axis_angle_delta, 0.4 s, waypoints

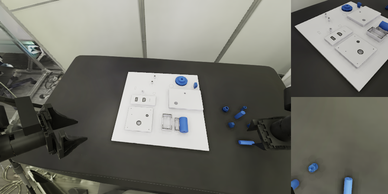R 337 -342 51, 12 -30 -95, -99 -8 -10, 45. L 296 262 119, 60 -61 -51, -70 -71 2, 74. Camera 191 13 515, 54 8 -84, 8 -100 -4

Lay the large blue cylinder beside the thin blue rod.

right position: -0.5 6.4 2.5; rotation: 0.12 -0.08 0.99 24.3; gripper: 6.1
left position: 0.0 -0.1 0.0; rotation: 0.39 0.27 0.88 0.2
